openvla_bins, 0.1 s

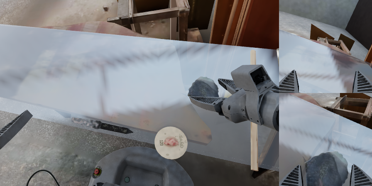R 210 -7 570, -29 -20 94, 86 -49 16, 101. L -317 60 447, 25 -64 73, 90 -13 -41, 119. Camera 544, -12 -46 -88

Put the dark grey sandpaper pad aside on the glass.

127 127 130 128 128 128 216 128 128 128 128 128 128 252
